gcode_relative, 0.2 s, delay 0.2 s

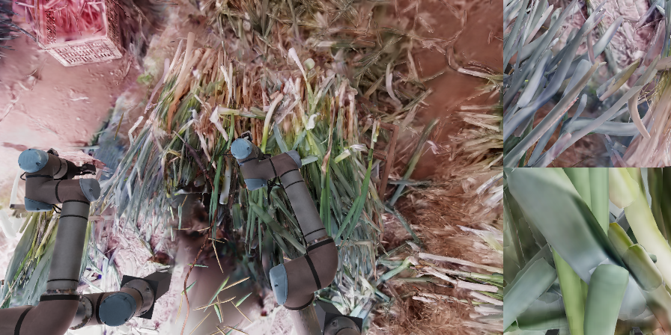R 698 25 484, 13 -23 -96, 4 97 -22, 52. L 471 710 641, -1 0 -100, -42 91 0, 87. Camera 405 5 1937, 16 3 -99, 17 -99 0

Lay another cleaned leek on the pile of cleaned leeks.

T1 G91 G1 X0.7 Y-0.8 Z-2.5 A0.0 B0.0 C0.0 S51.3
T2 G91 G1 X0.0 Y0.0 Z0.0 A0.0 B0.0 C0.0 S87.2
